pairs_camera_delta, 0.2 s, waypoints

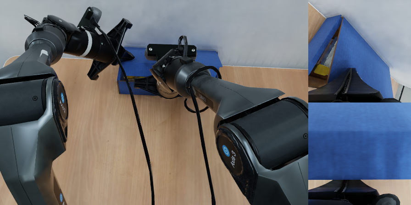R 37 -33 741, 2 11 99, 100 6 -3, 0. L -66 -120 732, 57 3 82, 56 -74 -36, 0. Camera 655, 0 -56 -83

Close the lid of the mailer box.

R: position x=-2 y=+13 z=-18 rotation rx=-6.2 ry=-0.5 rz=-0.3 | L: position x=-2 y=+11 z=+6 rotation rx=-0.5 ry=-0.1 rz=-0.9
